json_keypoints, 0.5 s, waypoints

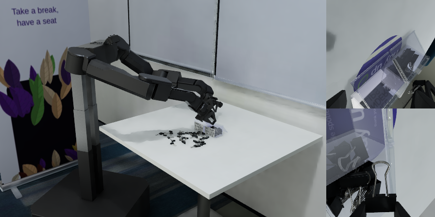R 644 86 78, 51 45 -73, 46 57 68, 24. L 598 263 58, 40 -72 -56, 62 -24 75, 60. Camera 987 -1670 802, -32 88 -34, 94 34 0
{"right": {"points": [581.9, 32.2, 165.9, 633.5, 73.8, 63.5, 653.6, 98.8, 93.0]}, "left": {"points": [550.0, 350.2, 125.3, 623.0, 253.8, 87.9, 573.6, 273.0, 27.8]}}

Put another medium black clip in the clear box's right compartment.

{"right": {"points": [587.5, 35.9, 171.5, 642.4, 75.1, 70.3, 660.2, 98.1, 96.4]}, "left": {"points": [550.0, 350.2, 125.4, 623.1, 253.9, 88.1, 573.5, 273.3, 27.7]}}
